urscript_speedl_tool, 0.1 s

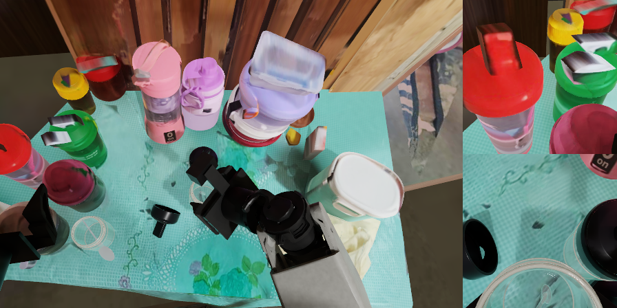R 36 530 130, -50 78 37, 58 -1 82, 58. L -256 455 95, -14 40 91, 99 0 16, 89. Camera 646, 15 92 37, 99 -16 0

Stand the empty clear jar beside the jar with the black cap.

speedl(in_tool([-0.038, -0.033, 0.050, 0.08, 0.03, 0.05]), a=5) # right
rq_move(107) # right
speedl(in_tool([0.000, 0.000, 0.000, 0.00, 0.00, 0.00]), a=5) # left
rq_move(2) # left
